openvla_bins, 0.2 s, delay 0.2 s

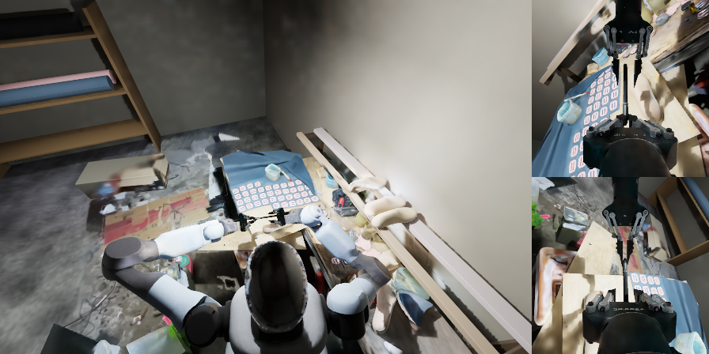R 16 225 1191, -65 16 74, -15 -99 8, 34. L -59 236 1197, 61 -3 79, 15 98 -8, 10. Camera 1200, -3 -67 -74

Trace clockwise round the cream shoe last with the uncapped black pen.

128 127 128 127 128 128 0 128 128 128 128 128 128 0
